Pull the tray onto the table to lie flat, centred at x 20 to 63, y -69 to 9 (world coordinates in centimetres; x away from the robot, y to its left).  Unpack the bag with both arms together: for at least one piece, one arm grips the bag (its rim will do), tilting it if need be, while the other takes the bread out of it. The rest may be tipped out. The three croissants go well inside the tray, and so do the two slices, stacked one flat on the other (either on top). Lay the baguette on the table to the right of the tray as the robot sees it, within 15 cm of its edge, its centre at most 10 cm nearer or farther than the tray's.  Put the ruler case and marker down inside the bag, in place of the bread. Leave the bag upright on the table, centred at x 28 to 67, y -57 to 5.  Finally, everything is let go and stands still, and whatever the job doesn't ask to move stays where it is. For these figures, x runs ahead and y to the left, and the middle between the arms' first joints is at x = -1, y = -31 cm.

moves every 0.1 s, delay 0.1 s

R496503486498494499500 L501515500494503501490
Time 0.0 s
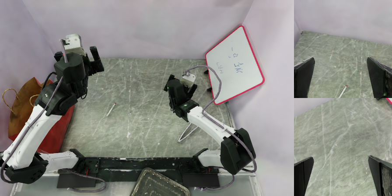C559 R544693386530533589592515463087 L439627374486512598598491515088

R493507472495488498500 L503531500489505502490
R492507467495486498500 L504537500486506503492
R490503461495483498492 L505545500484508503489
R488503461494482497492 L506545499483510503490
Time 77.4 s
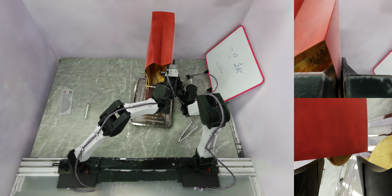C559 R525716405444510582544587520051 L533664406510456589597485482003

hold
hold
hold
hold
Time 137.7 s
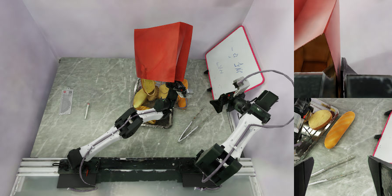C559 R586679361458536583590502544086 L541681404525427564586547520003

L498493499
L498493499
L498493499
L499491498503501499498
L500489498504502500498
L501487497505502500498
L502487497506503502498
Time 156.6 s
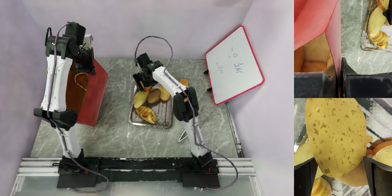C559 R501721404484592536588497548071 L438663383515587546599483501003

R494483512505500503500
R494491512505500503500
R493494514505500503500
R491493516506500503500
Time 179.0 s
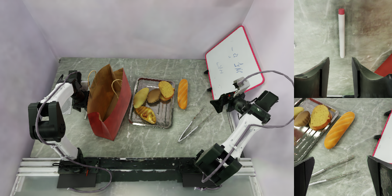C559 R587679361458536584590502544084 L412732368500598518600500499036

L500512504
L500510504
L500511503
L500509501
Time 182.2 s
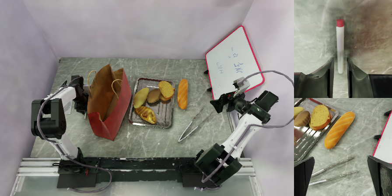C559 R587679361458536584590502544084 L412740369500598519600500498019

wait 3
L500501502
L500503504501500500500
L500503504
L500503504
L500502504
L500502504
L500502504501500500494
L500501504501500500494
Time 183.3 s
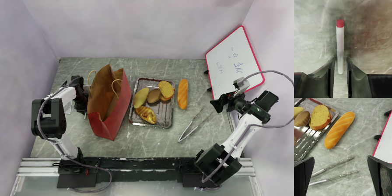C559 R587679361458536584590502544084 L412741369500598519600500498016

L500500503501500500491
L500499502501500500492
L500499502501500500493
L500499501501500500495
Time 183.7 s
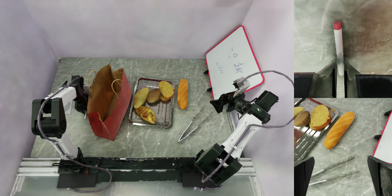C559 R587679361458536584590502544084 L412741369500598520600500498009

L500499500500500500495
L500499500500500500495
L500499500500500500504
hold
hold
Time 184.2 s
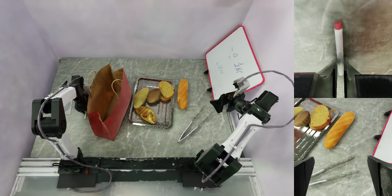C559 R587679361458536584590502544084 L412741369500598520600500498009

hold
L500485500
L500471500
L498451499500500499500
L496436496
L496426492502500499500
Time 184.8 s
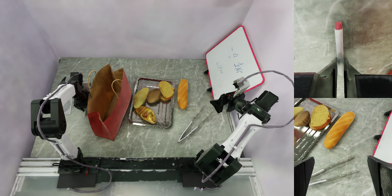C559 R587679361458536584590502544084 L411731373500597522600501498009

L497424487502501499500
L498427482506502498500
L499428481509503498500
L500431481514504497500
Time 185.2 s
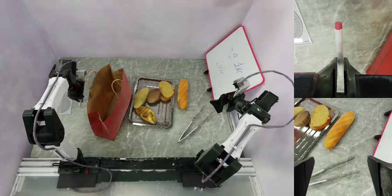C559 R587679361458536584590502544084 L411705373500594535600502495009

L500431484518504496500
L505432484520505496500
L509432483520505496500
L517434479519505496500
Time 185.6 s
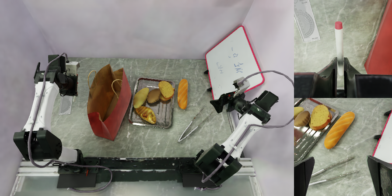C559 R587679361458536584590502544084 L411686371503585552600502492009

L522436476518503497500
L527440470516502496500
L531442467514501496500
L535447466512499496500
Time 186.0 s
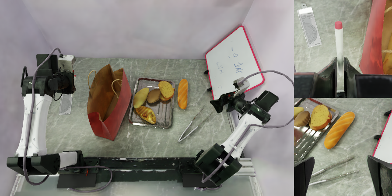C559 R587679361458536584590502544084 L418666364507573568599502487009

L538453468510498496500
L542473477504496497500
L539489486498494498500
L532502495493491499500
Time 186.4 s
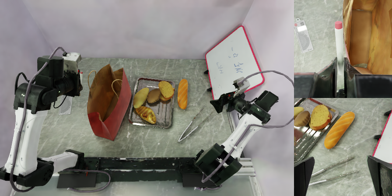C559 R587679361458536584590502544084 L436651355515565575598501479009

L518506500493490500500
L511514505492490500500
L506516505493491500500
L506513503495493500500
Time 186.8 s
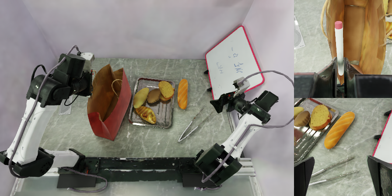C559 R587679361458536584590502544084 L441655356511571570599501484009

L507512504495495500500
L507512504495496500500
L506511504495496500500
L505509503496496500500
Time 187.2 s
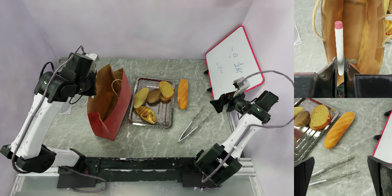C559 R587679361458536584590502544084 L444658358509574567599501485009

L505507503497496500500
L504506503497497499500
L504505502498497499500
L502503501499497499500
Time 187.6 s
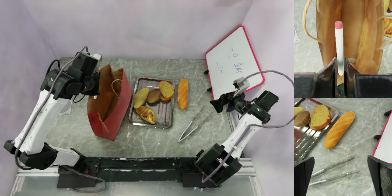C559 R587679361458536584590502544084 L446661358508576564599501486009

L501502501499497499500
hold
hold
hold
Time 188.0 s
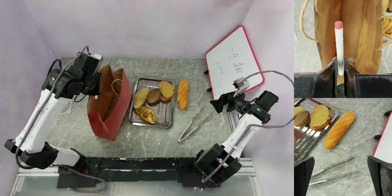C559 R587679361458536584590502544084 L446661358508577564599501486009

hold
hold
L501515502497498500500
L503529503494499499500
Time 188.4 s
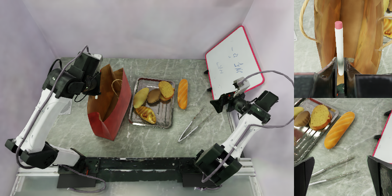C559 R587679361458536584590502544084 L446661358508577564599500488009

L503531504493499499500
L504538501493500497500
L505537499494501494500
L505533498496501494500
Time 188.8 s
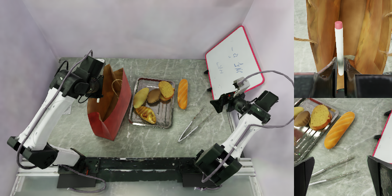C559 R587679361458536584590502544084 L447674357506583555599501488009

L506533498493502495500
L509533501492503496500
L507535505486504499500
L505537508480505503500
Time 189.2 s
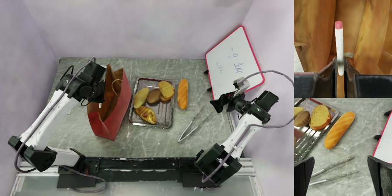C559 R587679361458536584590502544084 L448683357507588547599499488009

L509540509478506499500
L513540504479507495500
L515539491482506488500
L517539483483506484500
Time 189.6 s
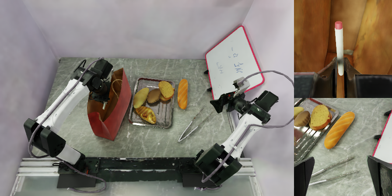C559 R587679361458536584590502544084 L451693360508595531599496486010

L514534483487505487500
L511536486489504490500
L509538490492504493500
L506534492493503496500
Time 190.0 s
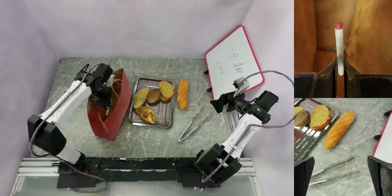C559 R587679361458536584590502544084 L453704356517597519598486486010

L502539496496503499500
L501542502500502501500
L500537501
L498539502501502503500
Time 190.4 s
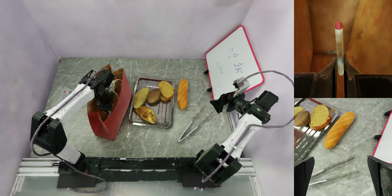C559 R587679361458536584590502544084 L453715354515598515598487486010

L499536504502503502500
L499532502502503502500
L499531499499504502500
L500527499498504502500
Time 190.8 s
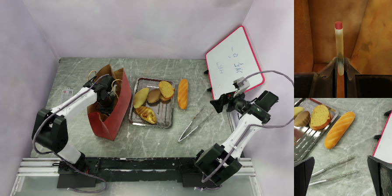C559 R587679361458536584590502544084 L453722356513598517598489486010

L500526498497505502500
L499524495497504502500
L499521494496505502500
L499518494496505501500
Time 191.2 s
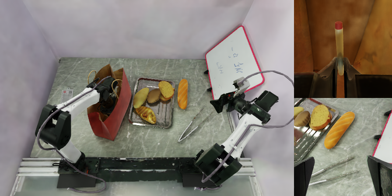C559 R587679361458536584590502544084 L453728357512598515598491485010

L499518494496505501500
L498517493496504501500
L498517493496504501500
L497517492495504501500
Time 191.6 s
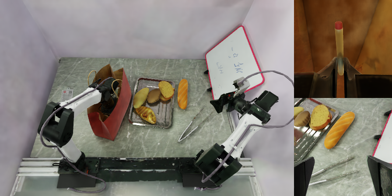C559 R587679361458536584590502544084 L453731358511598514598491484010

L497516491495504501500
L497513491496504501514
L497509491497503501513
L497507491497503501511
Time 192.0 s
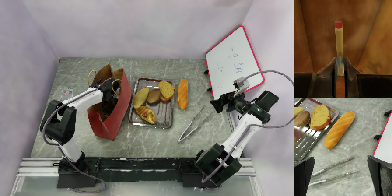C559 R587679361458536584590502544084 L453732358510599512598492484021

L497507490497503501500
L497507490497503500500
L497507491497503500500
L498505494
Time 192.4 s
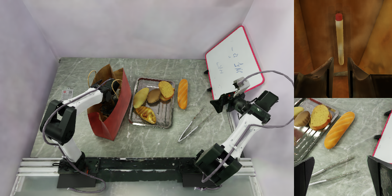C559 R587679361458536584590502544084 L452734356509599510598492482022

L500501498
hold
hold
hold
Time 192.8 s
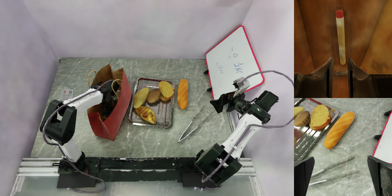C559 R587679361458536584590502544084 L452734356510599510598492481022

hold
hold
hold
hold
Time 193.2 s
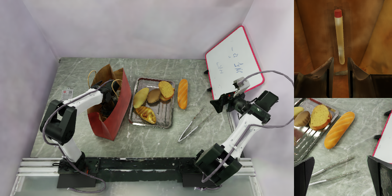C559 R587679361458536584590502544084 L452734356510599510598492481022

L500483499504498498494
L501466498507496497494
L502449498507496495495
L502437497506495494500
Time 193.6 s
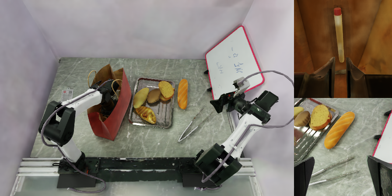C559 R587679361458536584590502544084 L452729355512598514598490481016

L504434496501496493500
L504434496498497492500
L501437498500497495500
L497438501504497497500
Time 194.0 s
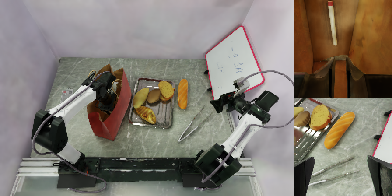C559 R587679361458536584590502544084 L455712357519597517597484482016

L488439504509497505500
L481440507512497512500
L478444502516495512500
L477450496519494511500
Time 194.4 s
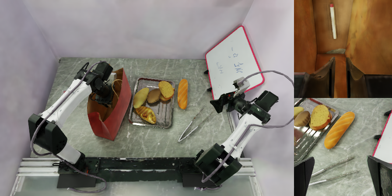C559 R587679361458536584590502544084 L453696360515595527598489482016

L482456488522493505500
L487456488525492499500
L489453495523492499500
L491449506520492500500
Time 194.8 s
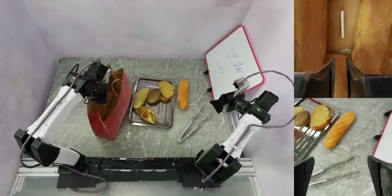C559 R587679361458536584590502544084 L449684355513588546598494483016

L493444514517493503500
L494440514515494504500
L480443502514494504500
L466450491513494504500
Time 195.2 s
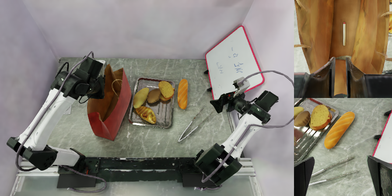C559 R587679361458536584590502544084 L449668359512580559599497485016

L452465487511494504500
L444473488511495503500
L442478491511496502500
L462487493507500502500
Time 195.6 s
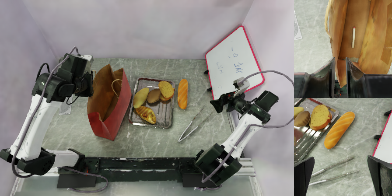C559 R587679361458536584590502544084 L431659355504573568600500494016

L469496501506503502500
L471501508506504501500
L461504512507503501500
L471497511508503500500
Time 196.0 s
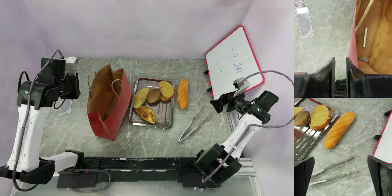C559 R587679361458536584590502544084 L421662355502574567600500496016

L475494513511506500500
L475497516511507500500
L465503518511505500500
L473499516510504501500
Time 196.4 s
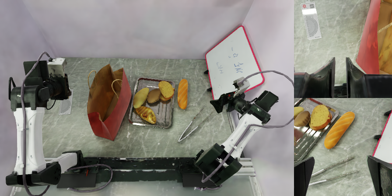C559 R587679361458536584590502544084 L408665357503572570600498498016

L478501518510505502509
L478503519511506502509
L468509520511503502507
L465516519510500502526
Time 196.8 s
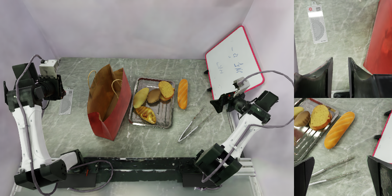C559 R587679361458536584590502544084 L401670360504570572600497497025

L470518521511501503526
L481510519510503503519
L483511518511502503527
L481512518511500504525
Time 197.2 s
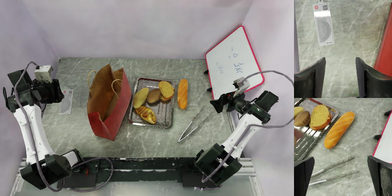C559 R587679361458536584590502544084 L394679362504568574600497498056

L482517516510499503519
L481521516509498503513
L480520518510498504513
L478523518510497504509
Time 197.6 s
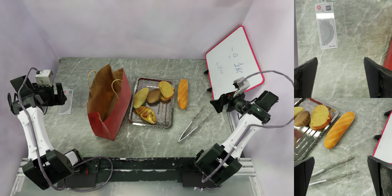C559 R587679361458536584590502544084 L390690364502566575600496500085

L483512516509498504500
L482513516510497504500
L481516518510497504500
L480525516508496504500
